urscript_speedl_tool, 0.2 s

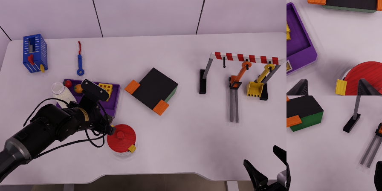R 265 598 124, -33 46 82, 92 -1 38, 74. L -135 672 266, 28 87 41, 83 0 -56, 42. Camera 850, -3 90 44, 100 3 0

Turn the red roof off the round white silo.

speedl(in_tool([0.009, -0.045, 0.096, 0.31, -0.01, -0.42]), a=5) # right
rq_move(39) # right
speedl(in_tool([-0.024, 0.119, 0.015, -0.17, -0.18, 0.33]), a=5) # left
rq_move(145) # left
